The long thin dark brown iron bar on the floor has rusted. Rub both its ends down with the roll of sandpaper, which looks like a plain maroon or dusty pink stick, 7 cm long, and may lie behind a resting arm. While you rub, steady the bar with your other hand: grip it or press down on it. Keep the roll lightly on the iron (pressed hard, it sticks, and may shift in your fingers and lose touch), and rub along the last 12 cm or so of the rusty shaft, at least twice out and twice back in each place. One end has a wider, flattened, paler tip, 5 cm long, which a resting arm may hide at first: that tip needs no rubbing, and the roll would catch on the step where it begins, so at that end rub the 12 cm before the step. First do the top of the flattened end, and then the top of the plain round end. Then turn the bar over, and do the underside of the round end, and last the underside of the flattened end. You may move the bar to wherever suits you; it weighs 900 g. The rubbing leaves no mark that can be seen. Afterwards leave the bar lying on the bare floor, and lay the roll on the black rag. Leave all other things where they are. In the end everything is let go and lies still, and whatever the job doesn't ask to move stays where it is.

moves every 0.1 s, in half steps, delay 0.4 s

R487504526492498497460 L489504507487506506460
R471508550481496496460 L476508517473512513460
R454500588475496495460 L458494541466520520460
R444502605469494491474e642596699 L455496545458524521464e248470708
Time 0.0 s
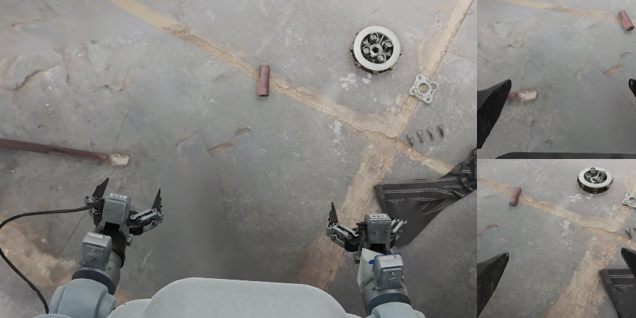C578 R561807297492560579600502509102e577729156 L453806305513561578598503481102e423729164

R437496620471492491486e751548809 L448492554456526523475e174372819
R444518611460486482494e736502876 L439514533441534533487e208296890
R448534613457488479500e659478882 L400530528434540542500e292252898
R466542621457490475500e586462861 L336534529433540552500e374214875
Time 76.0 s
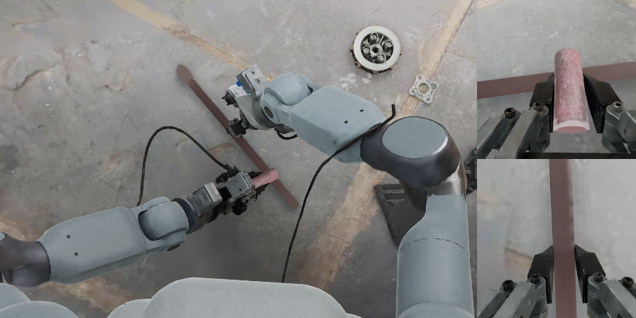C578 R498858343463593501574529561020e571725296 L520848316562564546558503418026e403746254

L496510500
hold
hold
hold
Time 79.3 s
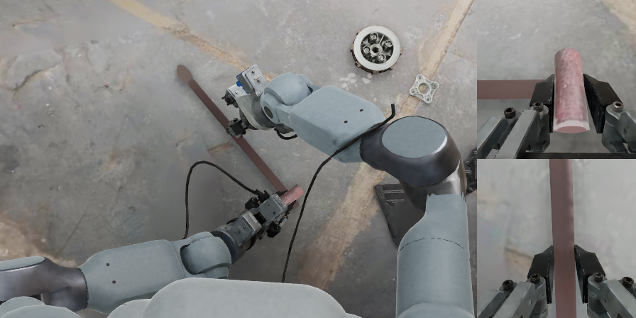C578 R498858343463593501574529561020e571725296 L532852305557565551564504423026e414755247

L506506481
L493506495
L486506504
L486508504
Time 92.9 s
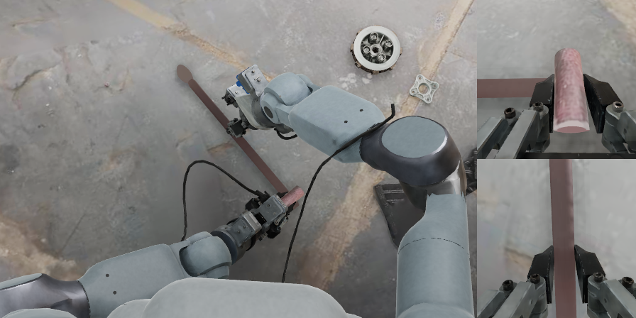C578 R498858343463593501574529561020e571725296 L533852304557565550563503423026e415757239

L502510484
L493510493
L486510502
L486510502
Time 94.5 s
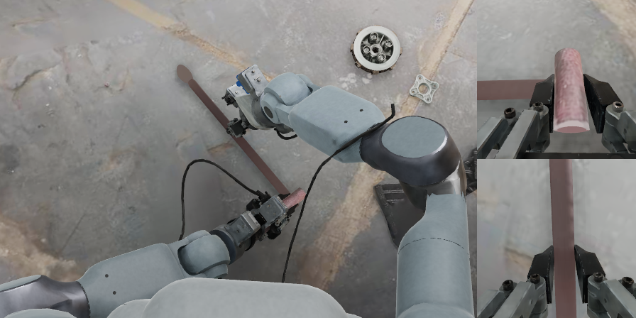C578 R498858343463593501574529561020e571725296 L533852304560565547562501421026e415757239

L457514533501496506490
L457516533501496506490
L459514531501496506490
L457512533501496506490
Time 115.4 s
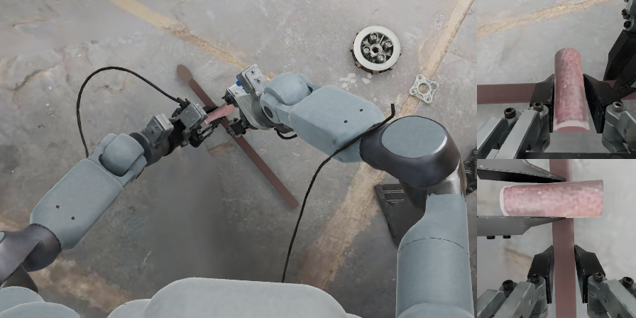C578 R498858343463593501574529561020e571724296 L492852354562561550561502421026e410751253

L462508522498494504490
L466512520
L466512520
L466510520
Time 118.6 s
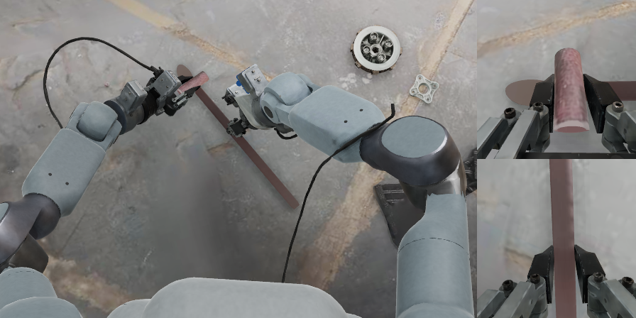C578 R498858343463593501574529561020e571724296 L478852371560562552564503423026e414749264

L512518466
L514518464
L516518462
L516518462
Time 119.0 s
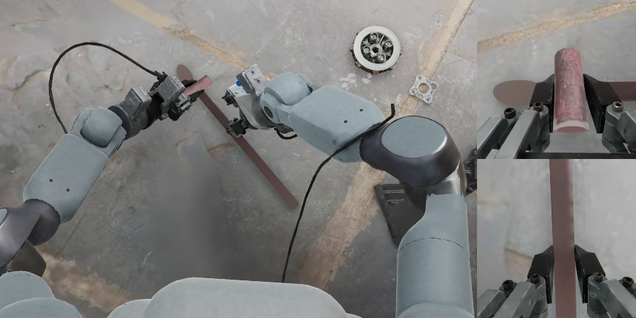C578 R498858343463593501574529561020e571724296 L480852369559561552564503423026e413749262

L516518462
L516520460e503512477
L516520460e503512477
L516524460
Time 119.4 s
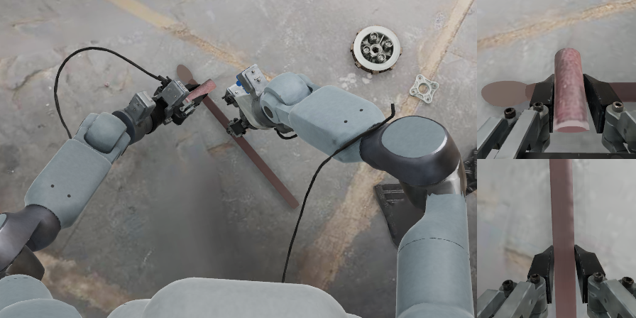C578 R498858343463593501574529561020e571724296 L482852366559561553564504423026e412750260

L517522458
L521520455496504500490
L521522453494504501490
L517520458494502501490
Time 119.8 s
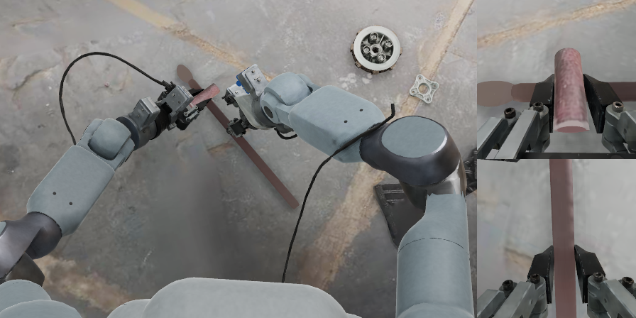C578 R498858343463593501574529561020e571724296 L484852364559561553564504424026e412751257

L515518458494502501490
L515518458494504501490
L514516460
L516514460
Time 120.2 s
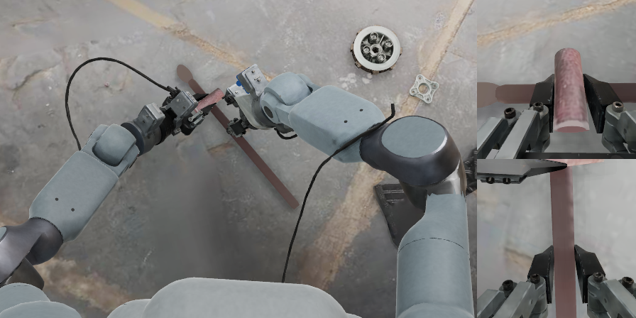C578 R498858343463593501574529561020e571724296 L487852361560560553564504423026e412752255

L516514460
L514516462
L510518467
L510518469
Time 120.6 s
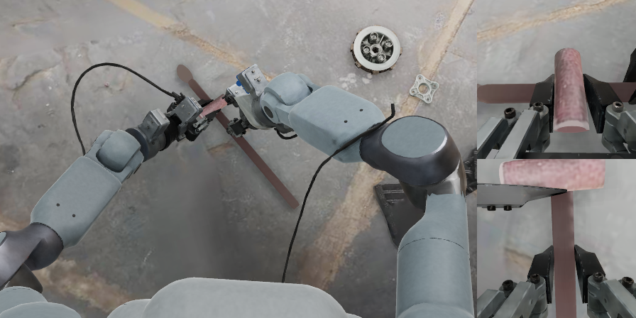C578 R499858343463593501574529561020e571724296 L490852357560560552564503423026e411752253

L512516466
L514516464
L510514469
L505516471
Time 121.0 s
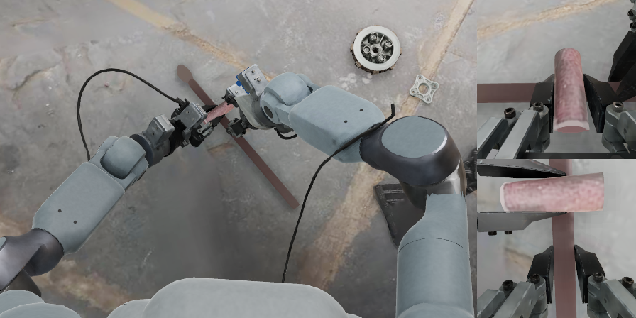C578 R499858343463593501574529561020e571724296 L492852354560560552564503423026e411753251

L503516473
L501516478
L499516478
L500518480
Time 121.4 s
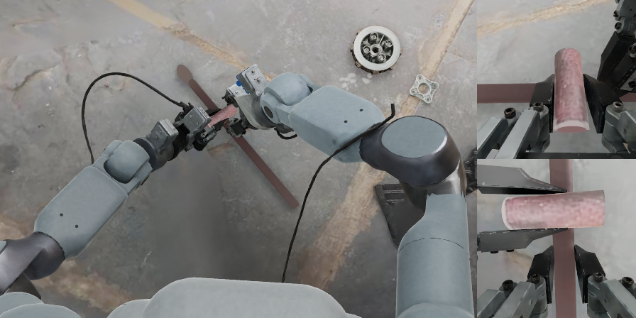C578 R499858343463593501574529561020e571724296 L494852352560561552563503423026e411753250

L500518480
L500500500500500500490
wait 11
R502500500502500500514 L489490489
R502500500502500500508 L477476478
R502500500500500500506 L463472462502514498490
L460468452504530496490
R506480497 L455480445504540498490
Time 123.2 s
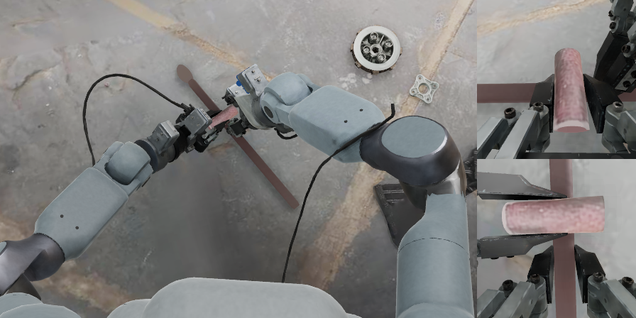C578 R499858343463593501574528561020e571724296 L494852351561561552563503423026e410752249

R512460497 L461484440504544496490
R515438492505496506500 L477494442502544496490
R512426484507492509500 L486500451502540498490
R513444452516478516500e586450492 L511498456504538496490
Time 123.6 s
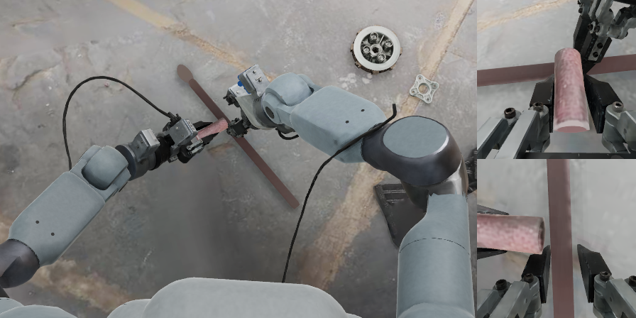C578 R500858343464593502574528561027e573724296 L488847341569559542551502414026e402748247

R510462432527468525500e588462478 L527500455502536496490
R521482403527460527500 L535500456502536496490
R521486399529458529500 L533500458504536496490
R519486403531460529500 L532500460502532496490
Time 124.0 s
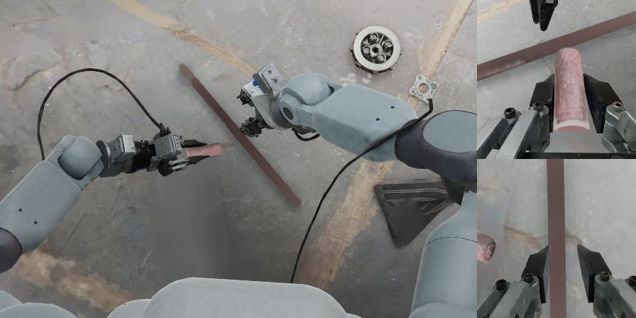C578 R507846342459591507569525568027e588716295 L486846326582555515517502402026e399744253

R523492401529460529500e564514442 L534502462500530496490
R518492413525466525500e548518448 L532500478502520498490e532514514
R517492434521474522500 L530500497502508498490e523514503
R507490459516482516500 L523496503
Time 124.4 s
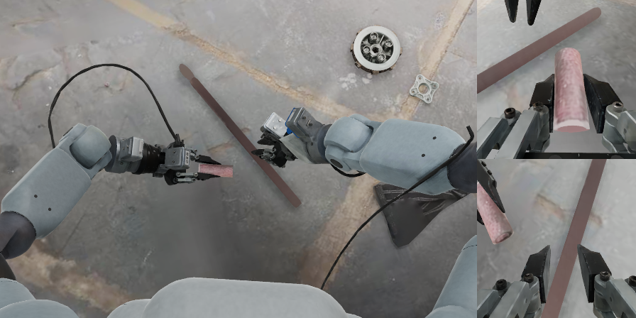C578 R513844328443581513545517588027e603712289 L493846316585553496494502400026e404746258

R509498471511488509500 L516498502
R500496486505494506500 L507498505
R495496494 L506498503
R492494499 L502498504
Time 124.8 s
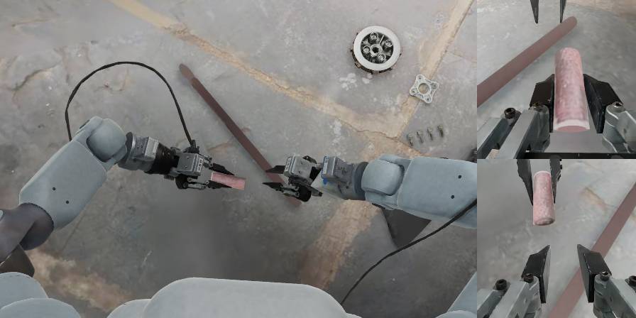C578 R518843313427568512521505598027e612714280 L500846311585551485481502402026e409748261

R490494499 L502498504
R490494499 L502498504
R490494499 L502498504
R490494499
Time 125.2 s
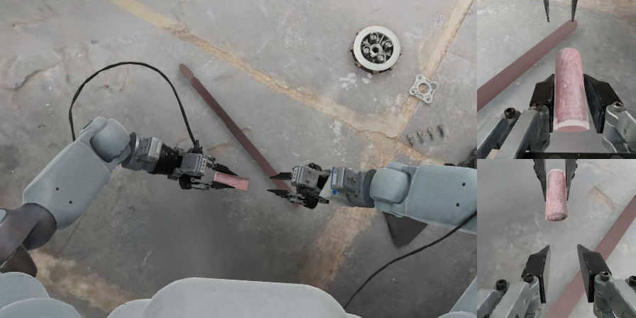C578 R520844310425566511517502599027e613715279 L501846312585551485482502402026e410748261

R490494499
R492494499
R494496499
R496498500
R496498500
R496498500
R496498500
R496498500
R496498500
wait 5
R486504504500500500517
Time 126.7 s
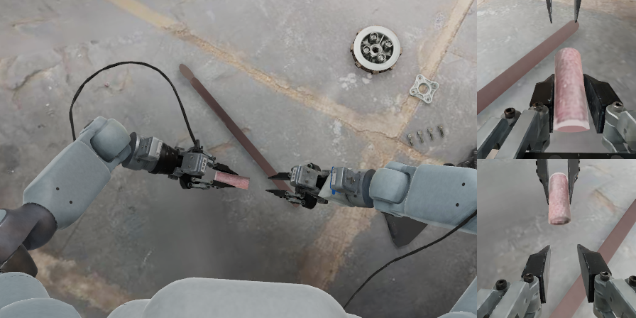C578 R519843310425565511517502599027e613715279 L501846312585551485482502402026e410748261

R472508505500500500517
R459512507502500500512
R455514509
R460512507
R471510509
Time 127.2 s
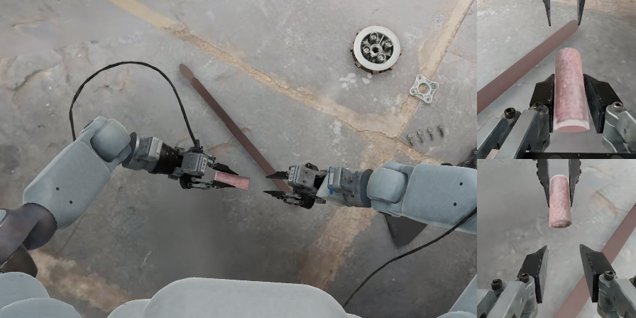C578 R517843310425565511516502599036e611715279 L501846312585551486482502402026e410748261

R483510508
R487506506
R496504504
R500504502
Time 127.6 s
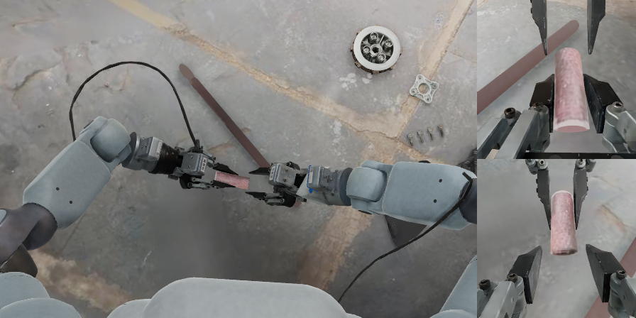C578 R508845311425565511516502599043e606719282 L501846312585551486482502402026e410748261

R504504502
hold
R502502504
R502502504
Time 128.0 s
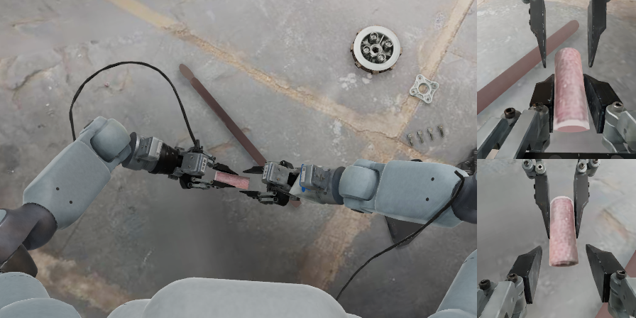C578 R505846312425565511516502599043e604720282 L501846312585551486482502402026e410748261

Re505504493
Re505504493
R506502499
R508502499
R506502499
R504502500
R504502500
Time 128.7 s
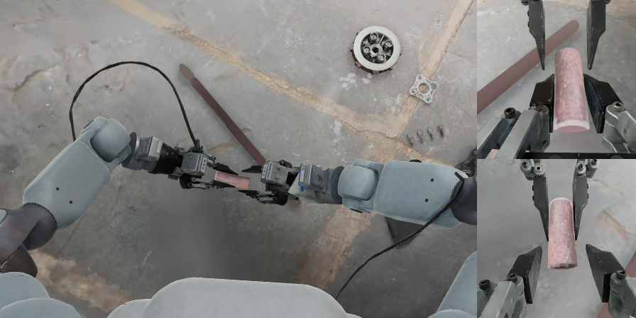C578 R504846312425565512517502599043e604721282 L501846312585551486482502402026e410748261

R504502500
R504502500
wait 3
R502500502500500500460
R500500500500500500460
R500500500500500500468
R500498502500500500475
R500498502500500500475
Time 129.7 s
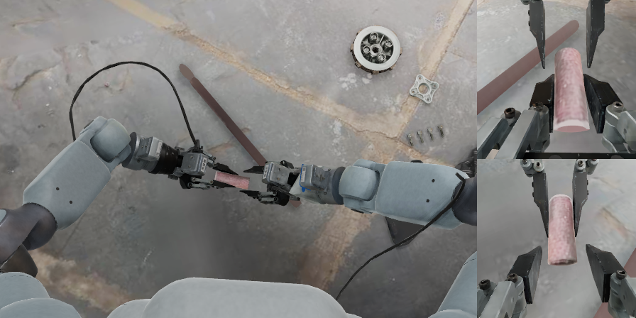C578 R505846312425565512517502599038e605721281 L501846312585551486482502402026e410748261

R500500502500500500475
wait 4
L498500500500500500524
L498500500500500500524
L500500500500500500521
L498500502500500502507
hold
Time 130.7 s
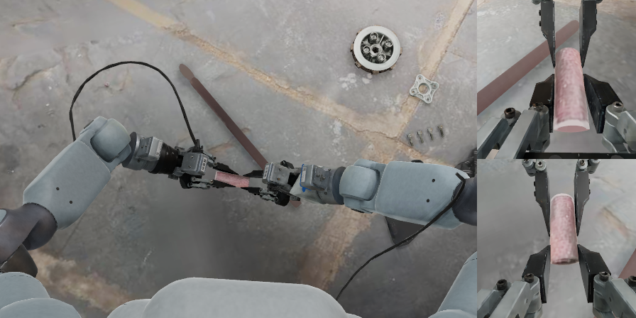C578 R505847312425565511516502599026e605721281 L501846312585551486482503402027e410748261

hold
L496502502
L496502502
R524496495 L485494506
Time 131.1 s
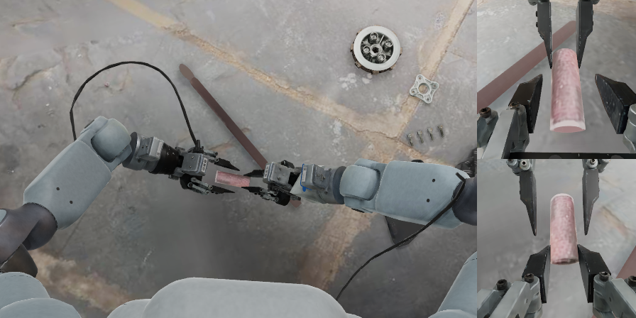C578 R506847312425565511516502599026e605721281 L502846312585551485481502402049e410748261

R549492490 L471486507
R591494484500508500490 L457474511
R610494477500516500490 L455462515
R627498469498530498490 L459454513
R629498463498540500490e580482404 L463448512
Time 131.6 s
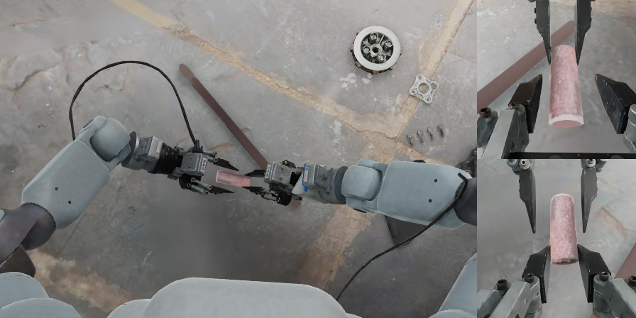C578 R508846312425565512517502599026e607720280 L500845311584551485481502402049e409747261

R630498459498542500490e573486397 L473452509
R629496465498544500490 L478460504
R626494472498544502490 L486470502
R629498467498544502490 L488480503
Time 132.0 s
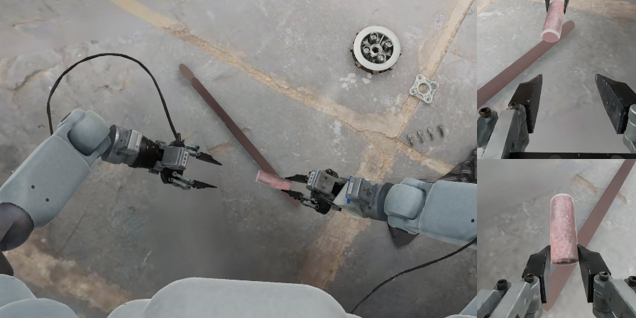C578 R531844309428565524533501595026e619714270 L491838313584552485481502402049e402743260

R633500465500542500490e535482417 L494490503e497502490
R633498467500542498490e529484418 L498496502e501504490
R636498470498544500490
R634498471500544500490
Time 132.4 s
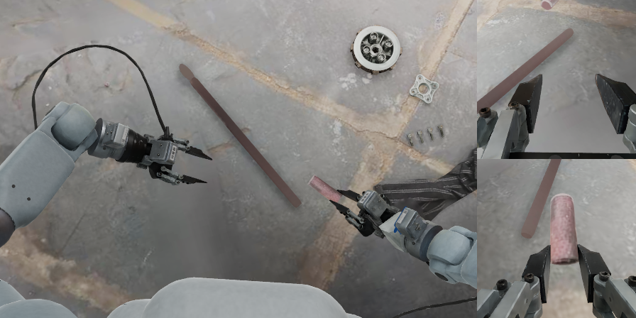C578 R558843303439565546561502579026e631710252 L487830314584552485481502402049e396740258

R608506474500534498490
R582512477498524498490e505502459
R541518489500512500490e498516468
R521526494
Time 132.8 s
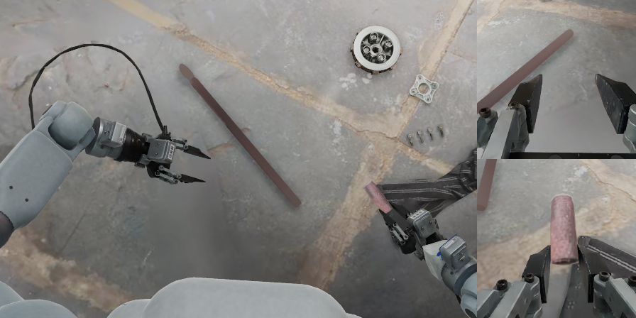C578 R585843297456564562583502556026e636707239 L486830315584552485481502402049e396740257

R502518498
R502506498
R504500498
hold
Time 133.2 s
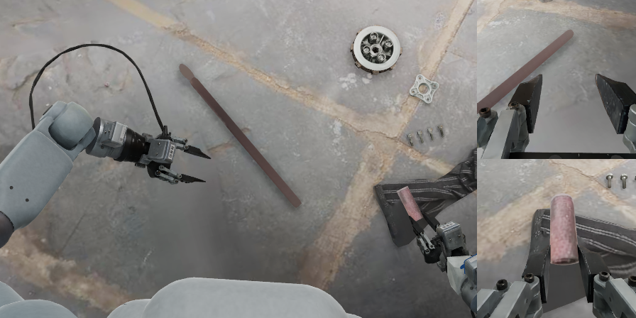C578 R599846294466565568590502543026e637707233 L486830315584552485481502402049e396740257

hold
R502506498
R504512498
R504516496
R504512498
R504512498e497512478
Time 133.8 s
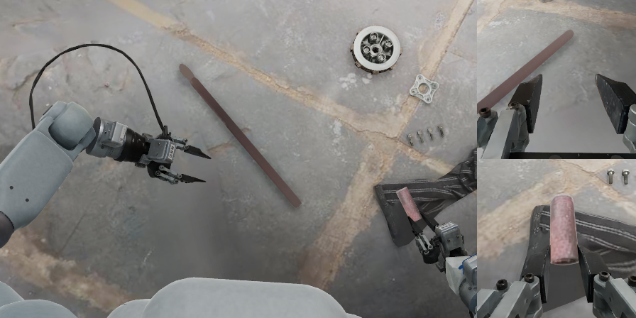C578 R599847294466565568590502543026e636710233 L486830315584552485481502402049e396740257

R504514498e495514474
R506516495
R504514498
R502512498
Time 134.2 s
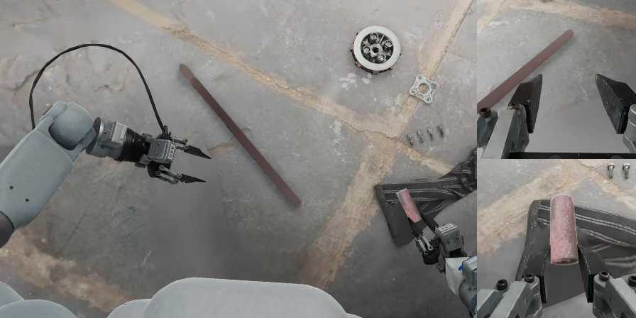C578 R600849294466565568590502543026e635712233 L486830315584552485481502402049e396740257

R500512498
R500512498e496514480
R500512498e495514476
R504512498
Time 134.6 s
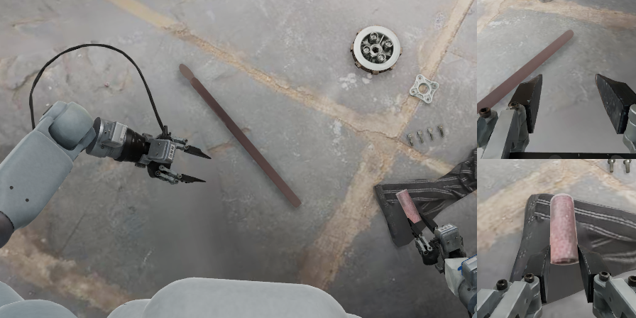C578 R600852294466565568590502543026e635714230 L486830315584552485481502402049e396740257

R502514498
R500500500
R500500500
hold
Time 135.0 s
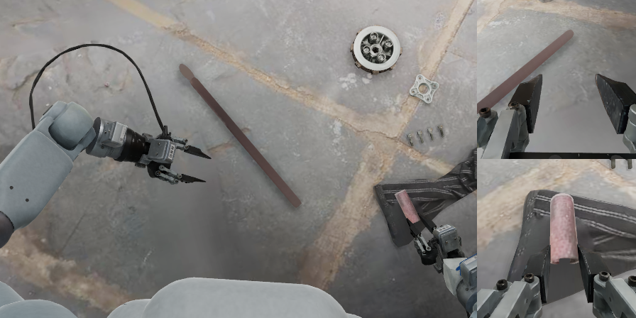C578 R600854294466564568590502543026e634717228 L486830315584552485481502402049e396740257

hold
hold
R500502500500500500521
R500502500500500500521
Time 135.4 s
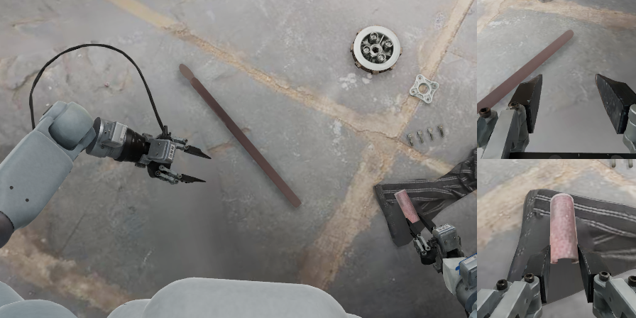C578 R600854294466565568590502543026e633717228 L486830315584552485481502402049e396740257

R500500500500500500518
R500500500500500500506
hold
hold
hold
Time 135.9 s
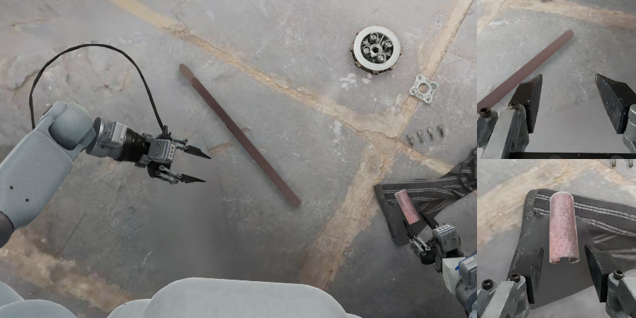C578 R600855294466565568590502543045e633717228 L486830315584552485481502402049e396740257

R502478496
R503456492
R507430489
R503414488
R499420488e525430469
R495434491e517444470
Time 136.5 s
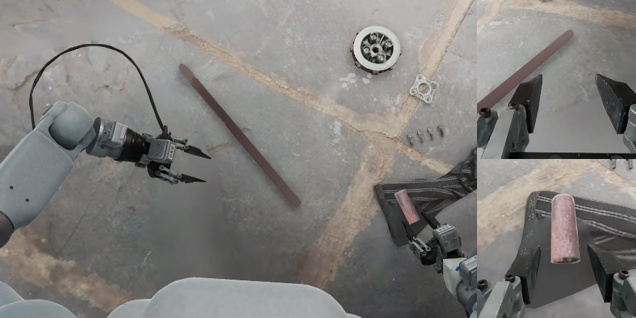C578 R600852293466565568590502543046e635714227 L486830315584552485481502402049e396740257

R495454493
R497466494
R495482494
R500494496
